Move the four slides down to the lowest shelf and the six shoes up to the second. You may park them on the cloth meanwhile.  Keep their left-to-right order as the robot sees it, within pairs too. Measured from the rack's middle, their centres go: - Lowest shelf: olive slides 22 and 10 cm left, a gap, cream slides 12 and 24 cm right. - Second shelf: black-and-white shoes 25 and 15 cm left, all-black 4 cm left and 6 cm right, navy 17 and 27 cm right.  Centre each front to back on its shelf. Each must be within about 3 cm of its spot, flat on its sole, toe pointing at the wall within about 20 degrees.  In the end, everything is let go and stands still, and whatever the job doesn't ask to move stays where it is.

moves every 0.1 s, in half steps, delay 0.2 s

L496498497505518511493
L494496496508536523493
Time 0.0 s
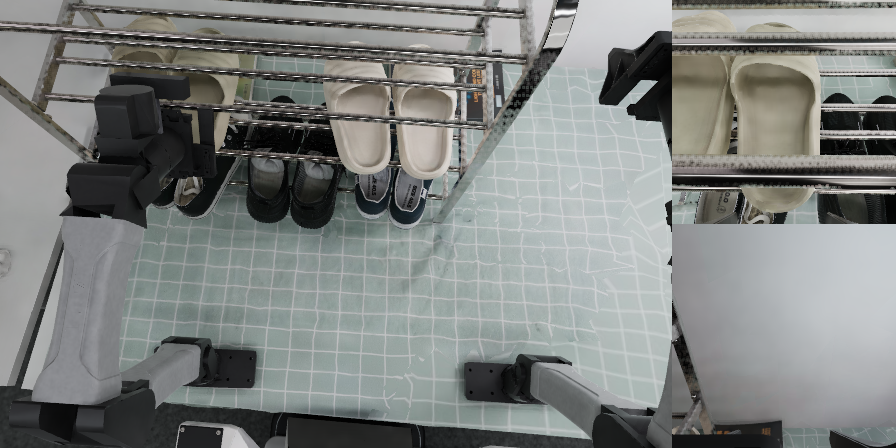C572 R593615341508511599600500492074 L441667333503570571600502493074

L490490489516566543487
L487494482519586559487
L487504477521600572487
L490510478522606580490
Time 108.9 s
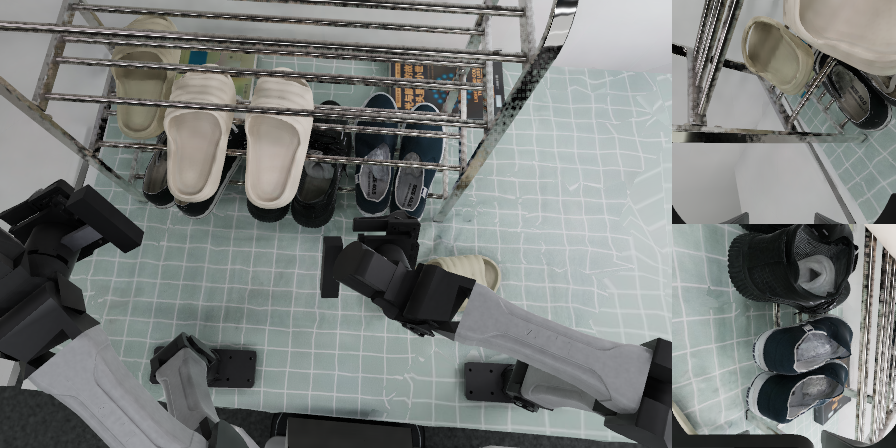C572 R528684306489569572508429570060 L398654306485551585543581460054

R511510490493498508500
R505510491493498508500
R506508493494498507500
R506508493494498507500
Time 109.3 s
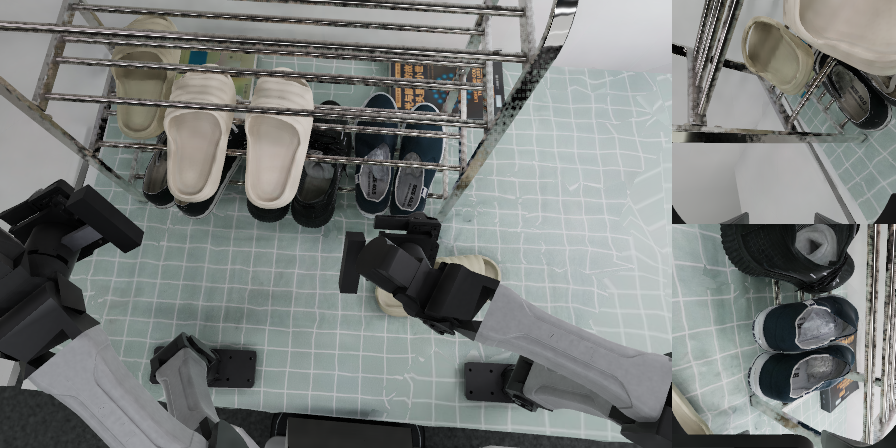C572 R534685306490570571511430571060 L398654306485551585543581460054

R506508493494498507500
R506508493494498507500
R506508493494498507500
R506506493494498507500
R504504494496498506500
R500500496
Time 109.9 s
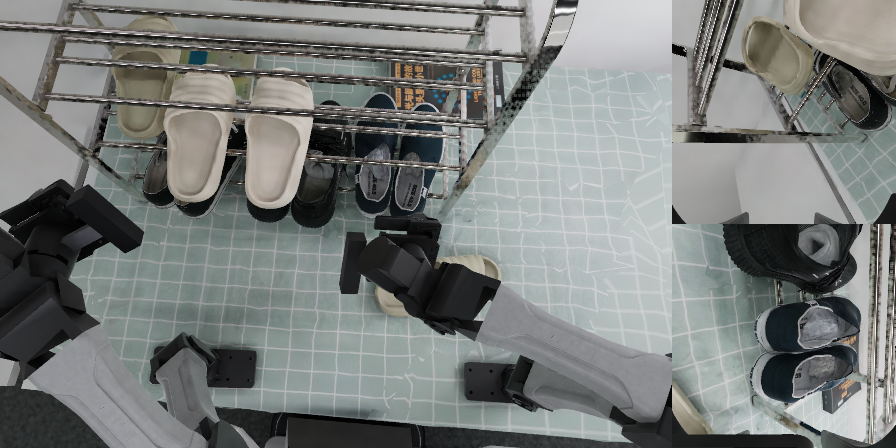C572 R534685305489571570511431572060 L398654306485551585543581460054

hold
hold
hold
R492516511499496503500
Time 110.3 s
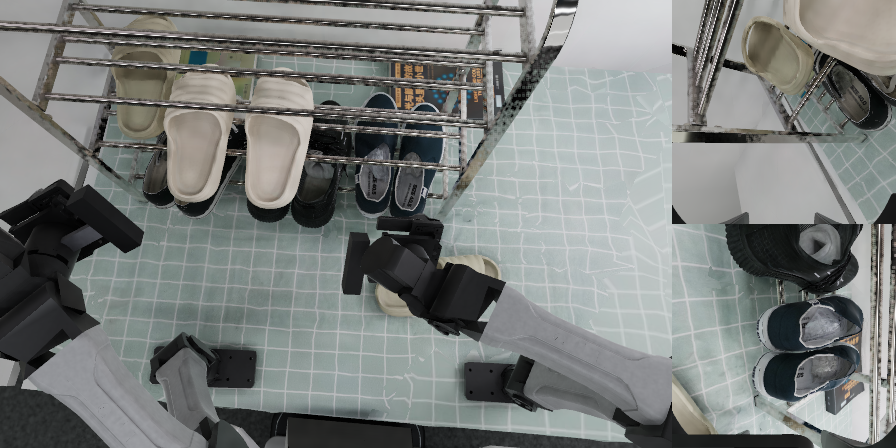C572 R534685305488571569512432572060 L398654306485551585543581460054

R483528526500494504500
R477544546500494504500
R473554559501492502500
R474564561499494498500
R478568557497494495500
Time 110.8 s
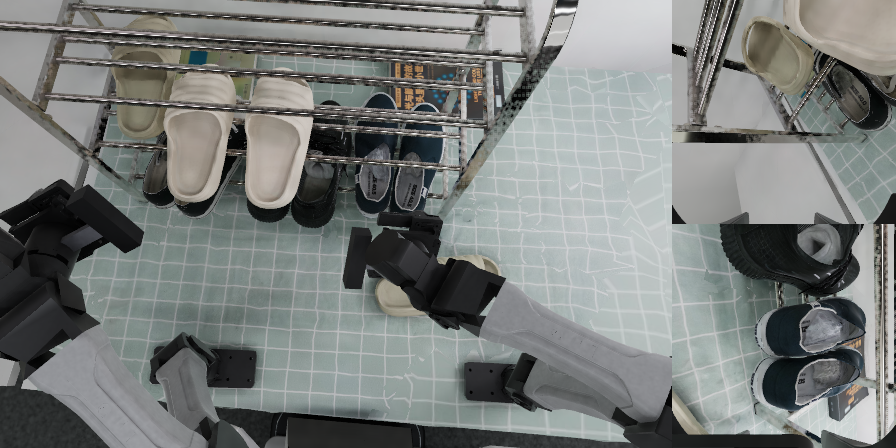C572 R534689309486571569514432572060 L398654306485551585543581460054

R483546539498496496500
R485524525501498497500
R488512512
R493514508
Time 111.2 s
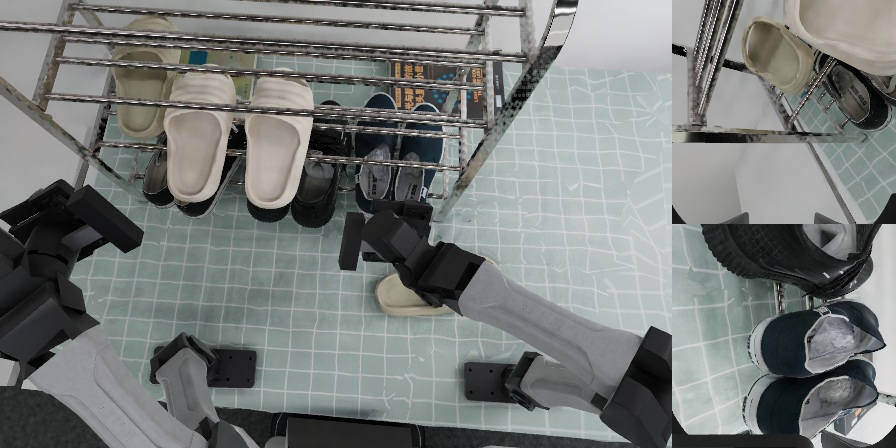C572 R533696316486571569514433573060 L398654306485551585543581460054

R495516504497500495493
R497518504497500493493
R499518503497500493487
R499516503497500493487
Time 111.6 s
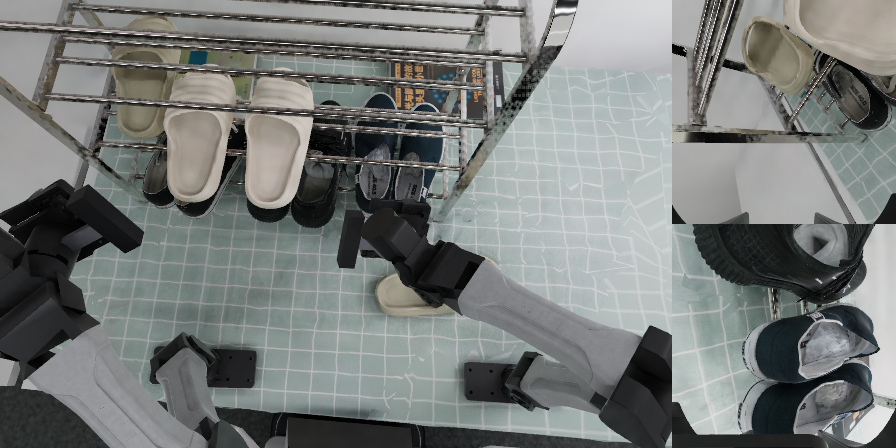C572 R532696317485570570515432572052 L398654306485551585543581460054

R499516503497500493487
R499516503497500493487
R499516503497500493487
R499516503497500493488
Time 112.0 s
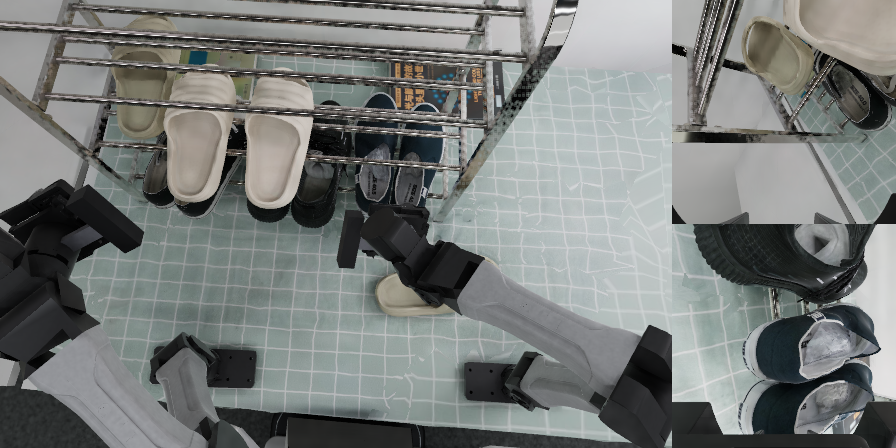C572 R532696317485570570515432572028 L398654306485551585543581460054

R499516503497500493493
R500512504499500494490
R502512504499500494493
R500512504499500494494
